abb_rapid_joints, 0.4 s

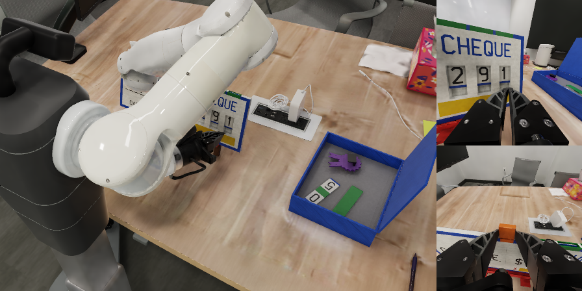R joints -151 71 140 -120 144 -22 -58, 468 -8 230, 77 10 -63, 12 -99 -2, 30. L joints 46 -80 12 -95 -54 -16 72, 399 -163 114, 91 -37 -20, -36 -93 11, 0. Camera -346 -552 1009, 59 31 -74, 47 -88 0
T_ROB_R: MoveAbsJ [-150.8,71.5,140.0,-120.0,143.6,-22.1,-58.2], vmax, fine, tool0;
T_ROB_R: g_MoveTo 29.6;
T_ROB_L: MoveAbsJ [46.5,-79.6,12.4,-94.6,-53.8,-15.6,71.8], vmax, fine, tool0;
T_ROB_L: g_MoveTo 0.0;

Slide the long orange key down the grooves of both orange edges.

T_ROB_R: MoveAbsJ [-151.1,71.7,140.1,-119.9,143.9,-22.0,-58.3], vmax, fine, tool0;
T_ROB_R: g_MoveTo 46.2;
